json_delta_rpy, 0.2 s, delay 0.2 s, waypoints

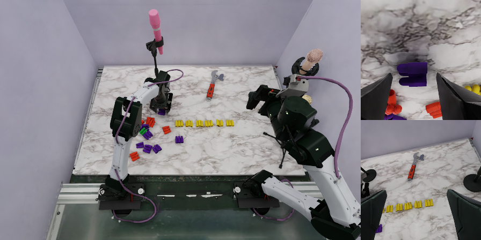R 242 -251 403, 99 -4 -15, -7 -98 -18, 87. L 431 138 24, 25 -6 -97, -16 -99 2, 60. Camera -174 46 947, 51 -1 -86, -1 -100 0

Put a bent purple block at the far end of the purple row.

{"right": {"position": {"x": -0.1, "y": -0.1, "z": 0.2}, "rotation": {"roll": 0.0, "pitch": -0.1, "yaw": 0.0}}, "left": {"position": {"x": 1.9, "y": 0.0, "z": -5.5}, "rotation": {"roll": -0.9, "pitch": -0.3, "yaw": 0.0}}}
